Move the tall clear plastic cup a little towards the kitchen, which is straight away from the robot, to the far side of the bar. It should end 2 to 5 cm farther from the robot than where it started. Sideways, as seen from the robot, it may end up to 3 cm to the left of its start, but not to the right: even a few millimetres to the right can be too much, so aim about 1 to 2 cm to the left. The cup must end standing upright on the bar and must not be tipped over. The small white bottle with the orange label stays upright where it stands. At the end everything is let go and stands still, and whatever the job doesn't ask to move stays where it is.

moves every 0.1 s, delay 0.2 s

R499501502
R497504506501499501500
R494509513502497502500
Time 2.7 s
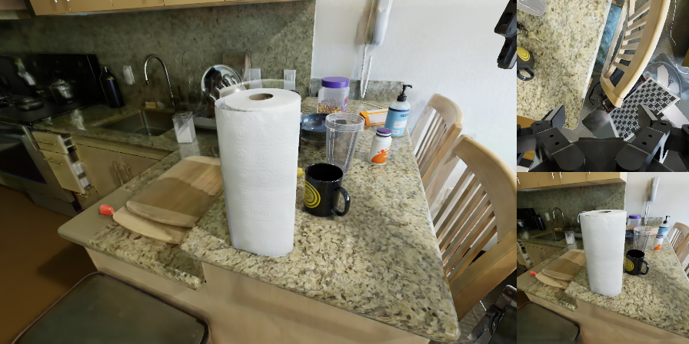C531 R601519347500600502599500490085

R491514521503495503500
R488520527503494503500
R486525532504493504500
R484530535505492504500
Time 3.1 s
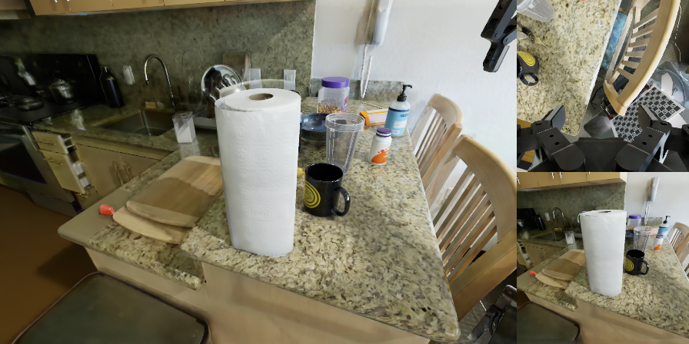C531 R598523354497600506600504495085

R482534538506491505500
R481537539507490505500
R481540539508489505500
R481541537508488505500
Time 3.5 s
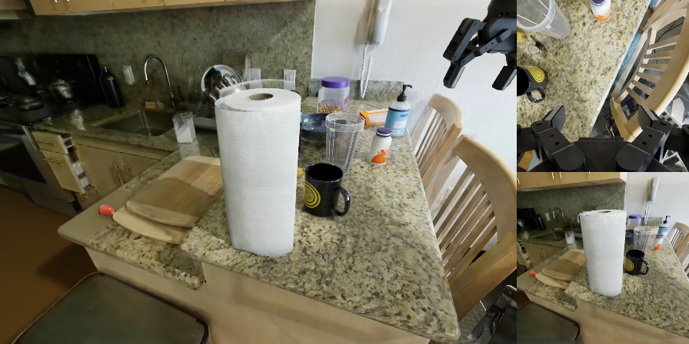C531 R593533368490599513599509506085

R481543535509487505500
R481543532509487505500
R483544529510487505500
R484543525510487504500
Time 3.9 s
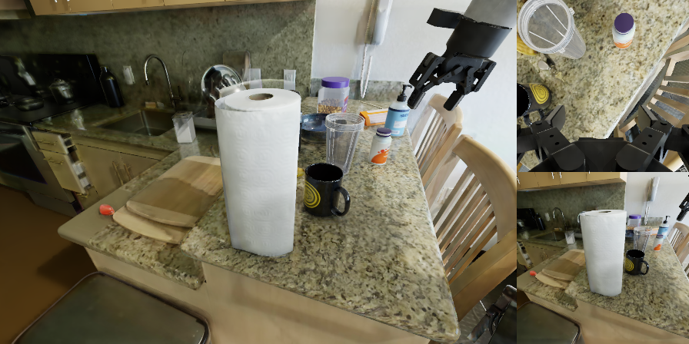C531 R586547382481595523596513523085

R485542520511486504500
R486539515512486503500
R487537511512487503500
R489534507511488502500
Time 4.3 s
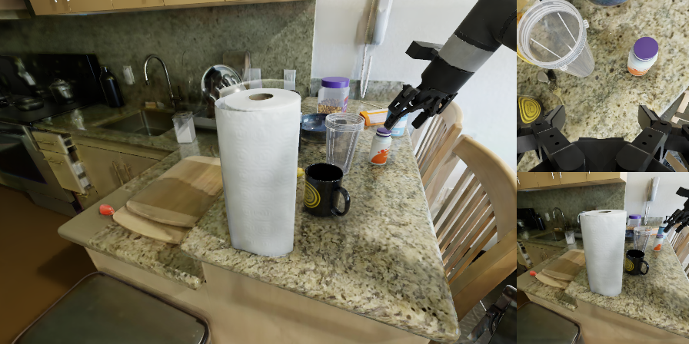C531 R580561391472590533590513540085

R490531503510488502500
R492527500510489502500
R493524498510489502500
R494521496509491501500
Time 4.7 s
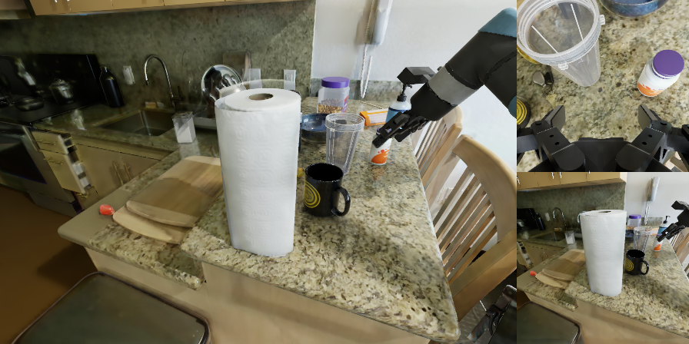C531 R576571394464584541583508555085

R495518494508492500500
R496514493506493500500
R497511493505494500500
R498509494504496500500
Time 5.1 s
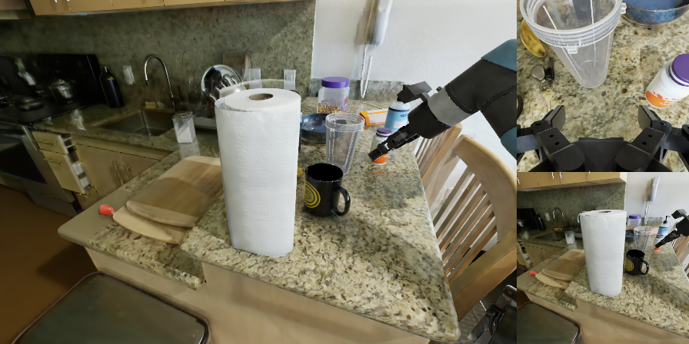C531 R574577393459578547577502564085

R499507495502498500500
R500505497
R500503497
R500502498
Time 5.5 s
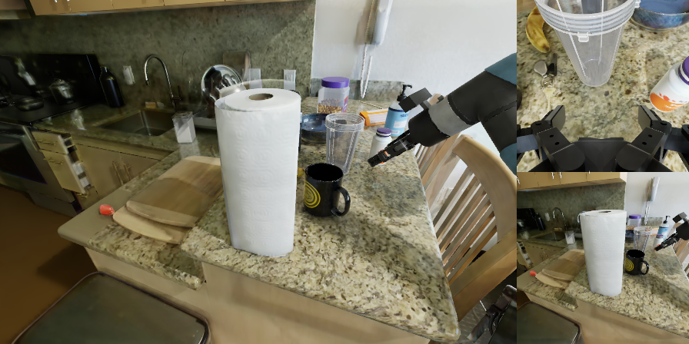C531 R573579392457576548574499567085

R500502498
R500502498
R500501498
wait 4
R497505502500500500460
R495510504500499500460
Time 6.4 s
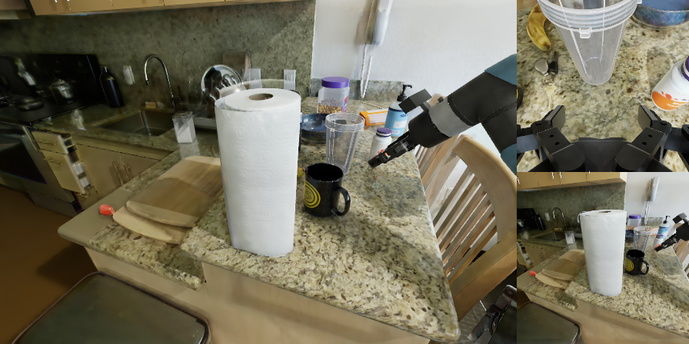C531 R573580392457577548574500567085

R495510504500500500460
R495509504500500500473
R493510505500500500488
R492512506
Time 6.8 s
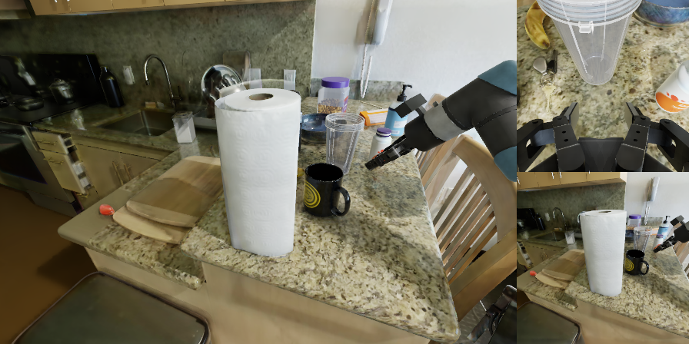C531 R572582392457577548574500567044

R492512507
R492512507
R491511508
R490510508
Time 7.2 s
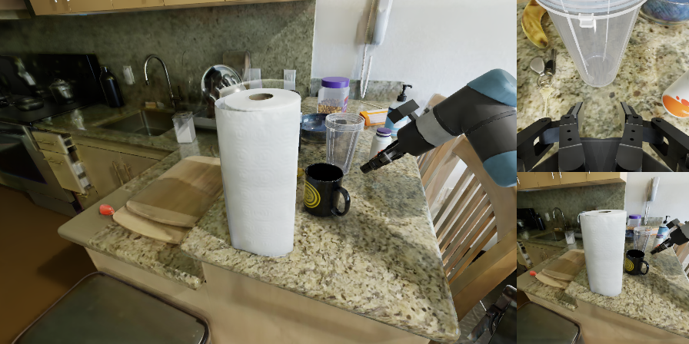C531 R569587394457577547574500568042

R489509508
R490509508
R489507509
R488505510
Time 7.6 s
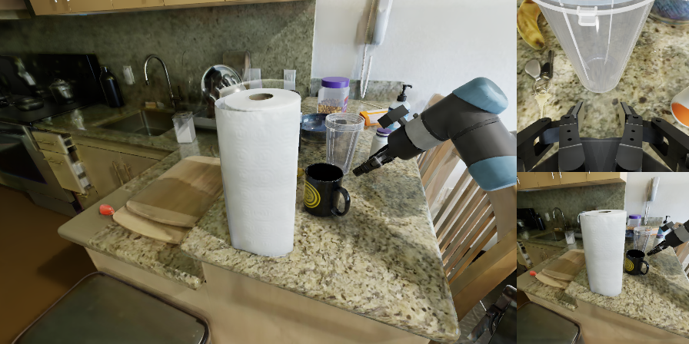C531 R565590397457577547574500568042

R490503507
R490502507
R490501507
R487501510
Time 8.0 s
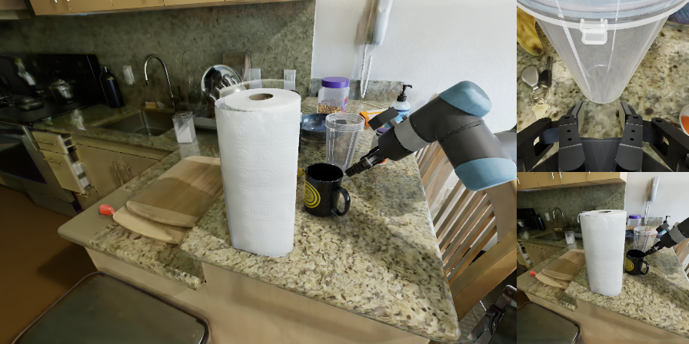C531 R562591399457577547574500568042

R487501509
R487501509
R487501509
R488501508
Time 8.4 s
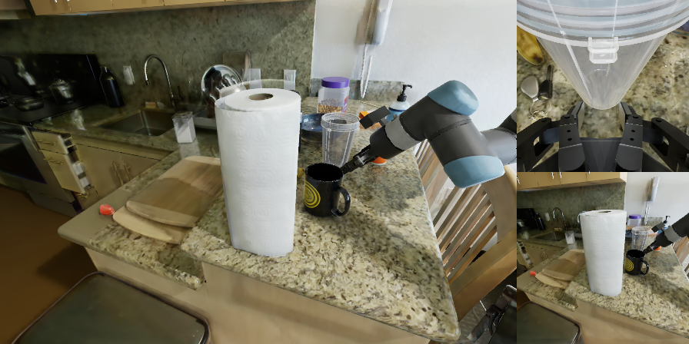C531 R557591402457577547574500568042

R489501508
R491501506
R493501506
R499501501
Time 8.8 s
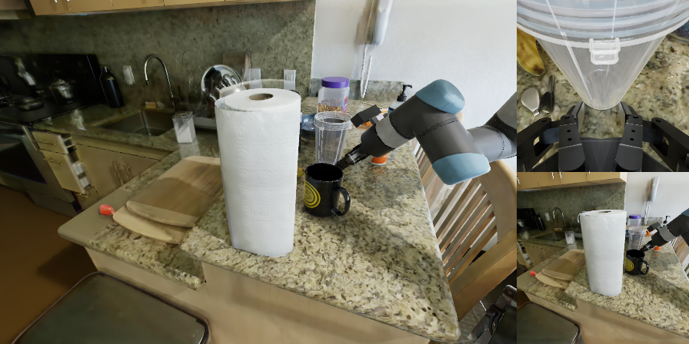C531 R553591405457577547574500568042

R504500497
R510493490
R513485487
R518473483
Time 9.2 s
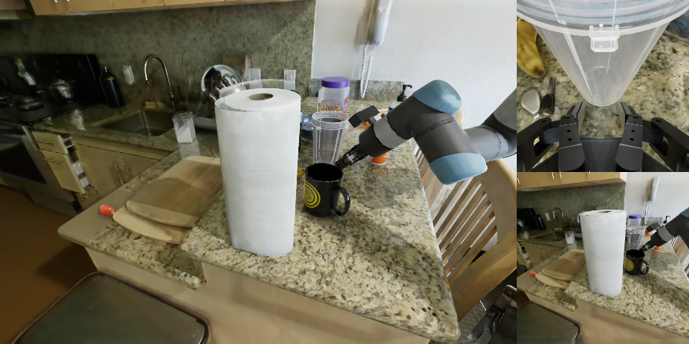C531 R555590403457577547574500568042

R521466481
R522458479501500501540
R522455479501500501540
R519459482501500501540
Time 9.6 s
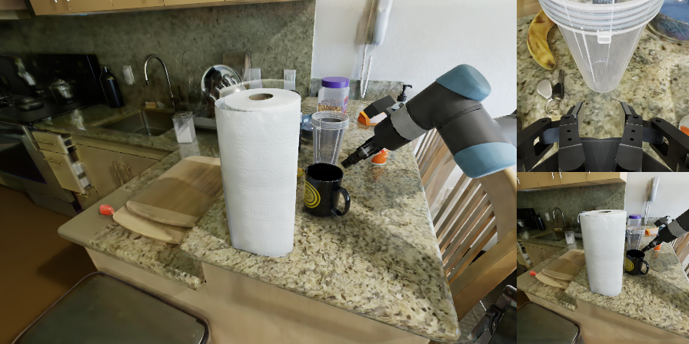C531 R561581397457577547574500568043

R517464485500500500530
R511476490500500500518
R508482493500500500506
R503492497
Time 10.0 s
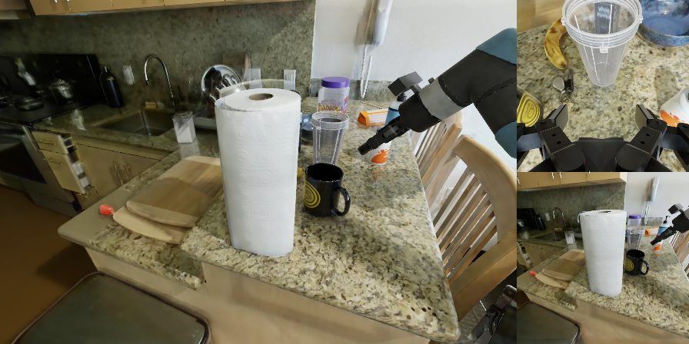C531 R566568390456577547574500568085

R502496499
hold
hold
hold
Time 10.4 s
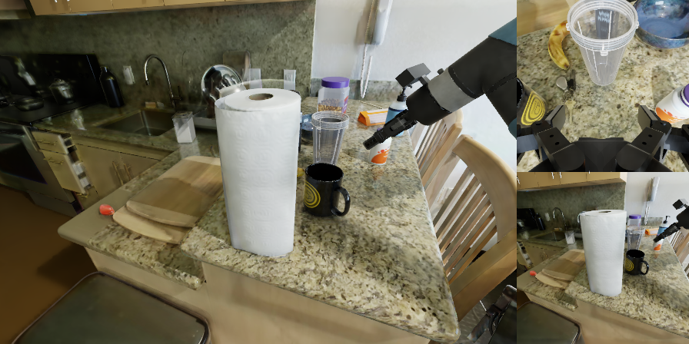C531 R567566390456576547574500568085

hold
hold
hold
hold
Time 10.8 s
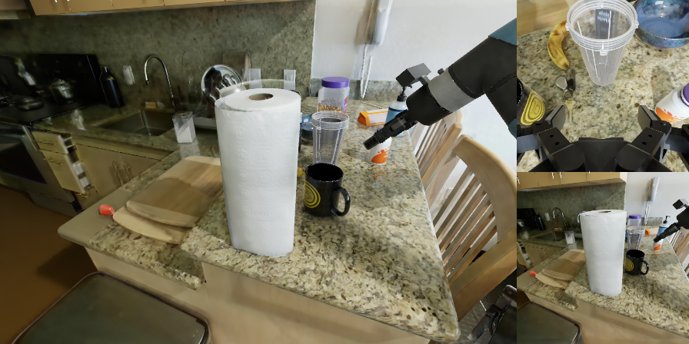C531 R567566390456576547574500568085

hold
hold
hold
hold
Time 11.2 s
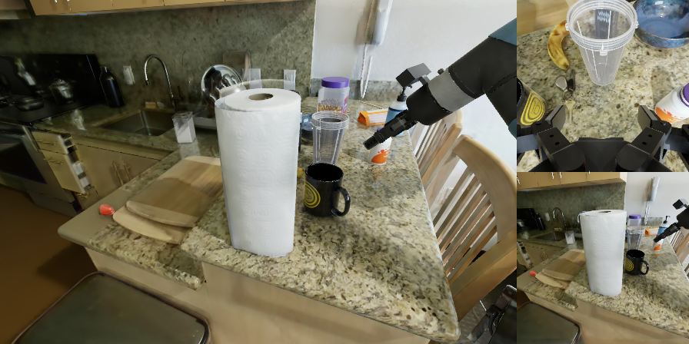C531 R567566390456576547574500568085

hold
hold
hold
hold
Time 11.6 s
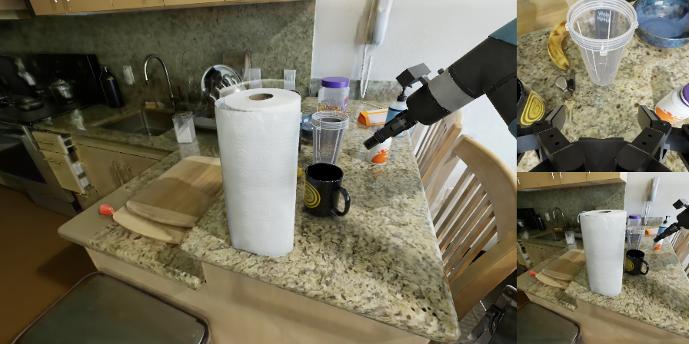C531 R567566390456576547574500568085

done
